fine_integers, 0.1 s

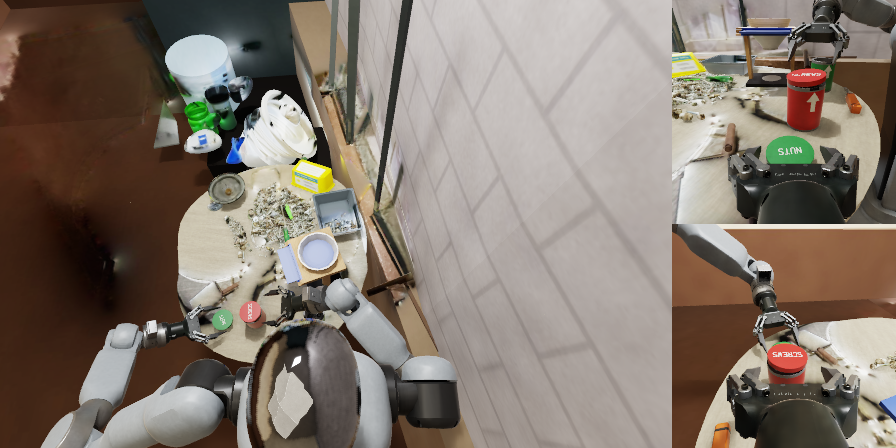R 263 194 119, 0 88 -48, 100 0 0, 87. L 252 351 28, 31 -85 -42, -94 -34 0, 87. Camera -13 -34 1281, 45 -1 -89, -2 -100 1
26334,19360,11892,-15679,-15659,-9318,8747,25166,35079,2780,18247,-12749,11646,8742

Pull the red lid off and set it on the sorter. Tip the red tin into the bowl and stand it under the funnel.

25841,19652,12266,-15499,-15665,-9307,8836,25049,34955,5293,18149,-12845,11628,9366
